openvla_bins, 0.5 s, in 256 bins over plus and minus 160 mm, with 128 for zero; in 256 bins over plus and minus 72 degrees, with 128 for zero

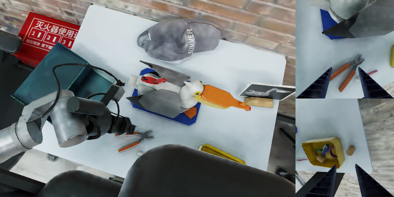R 348 259 738, -33 8 94, 76 61 22, 45. L -65 85 814, 45 11 88, 84 27 -47, 62. Camera 872, 0 -26 -97

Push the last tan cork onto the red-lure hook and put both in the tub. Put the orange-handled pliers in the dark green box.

128 128 128 99 134 211 113 107 163 124 125 106 149 198
